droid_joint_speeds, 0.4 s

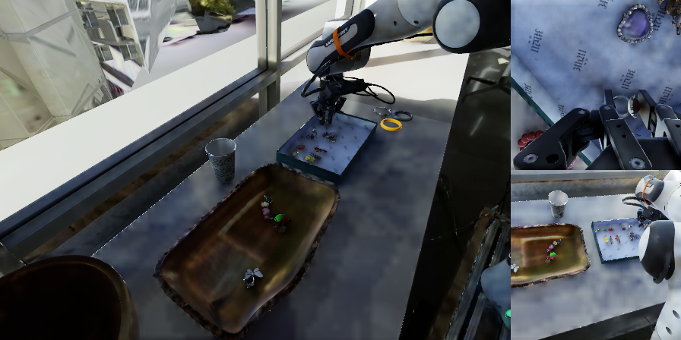R joints -7 42 -17 -88 14 128 -1, 654 -255 22, -2 0 -100, 47 88 -1, 29. Camera 203 568 574, 54 -53 -66, -72 -69 -4

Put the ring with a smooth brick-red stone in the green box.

[-0.02, 0.00, 0.02, 0.01, -0.02, 0.01, 0.01, 1.00]
